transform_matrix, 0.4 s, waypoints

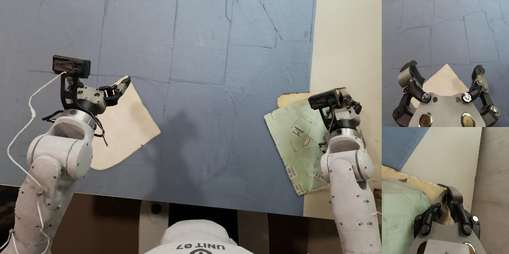R 429 -416 15, 83 -21 -51, 21 -72 66, 0. L 456 248 182, 80 -12 -59, -14 -99 0, 120. Camera 300 -2 865, 4 4 -100, 0 -100 -4
right matrix: 0.508 0.215 0.834 0.429 0.656 -0.724 -0.213 -0.416 0.558 0.656 -0.508 0.015; gripper: 0.000
left matrix: 0.583 -0.140 0.800 0.456 -0.078 -0.990 -0.116 0.248 0.809 0.005 -0.588 0.182; gripper: 0.120

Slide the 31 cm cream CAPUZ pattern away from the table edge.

right matrix: 0.513 0.223 0.829 0.424 0.654 -0.727 -0.210 -0.412 0.556 0.650 -0.519 0.012
